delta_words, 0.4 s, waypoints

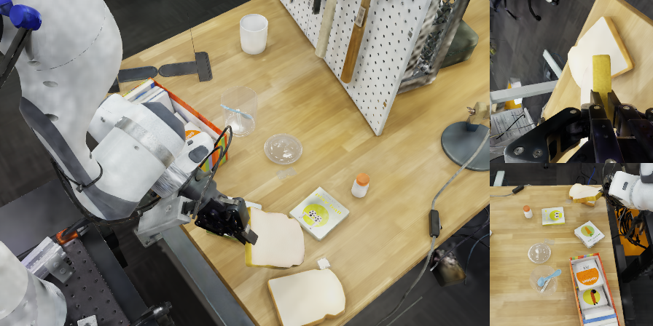R 5 802 409, 68 65 -34, -62 76 20, 10. Camera 944, 0 81 58, 100 0 0

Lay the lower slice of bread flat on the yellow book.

R left 63 down 19 away 83 tipnear 11 cw 5 tipright 5 close 10
